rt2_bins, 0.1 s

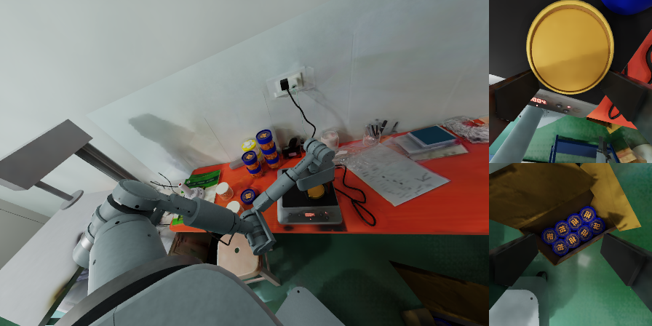R 486 -412 -145, 42 1 -91, -3 -100 -2, 88. L 608 283 88, -1 -2 -100, 84 -54 0, 86. Base. Head 50 54. Camera 247 37 798, 30 69 -66, 68 -64 -36

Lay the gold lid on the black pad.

0 128 128 128 128 128 128 3 130 124 129 128 127 128 14 128 128 128 128 128
